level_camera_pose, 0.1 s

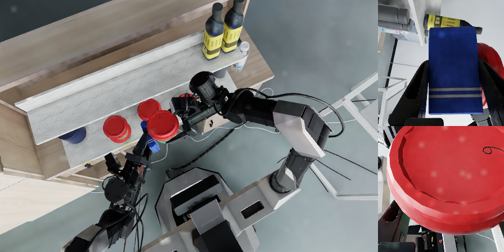R -67 709 202, -85 38 -36, -32 16 93, 75. L -124 719 172, 28 5 96, -16 -98 10, 49. Camera 1117, 0 96 29, 100 0 0
R483677301415538464468516593075 L469680293528505596484402510049

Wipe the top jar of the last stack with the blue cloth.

R483678301415538463467516593058 L467681298550503586484402513032
